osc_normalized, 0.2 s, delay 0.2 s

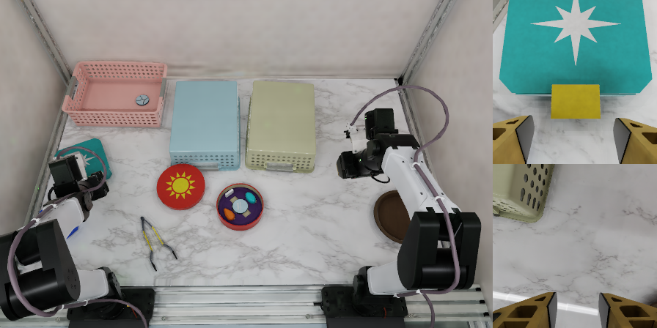R 316 -296 123, 35 9 -93, 16 -99 -3, 31. L 305 418 59, 61 27 -75, 40 -92 0, 57. Camera -170 -2 969, 51 -2 -86, -1 -100 1

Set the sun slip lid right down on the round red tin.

[0.069, 0.242, -0.011, 0.025, -0.037, 0.244, 0.58, 0.020, -0.096, 0.009, 0.048, 0.115, -0.359, 0.01]
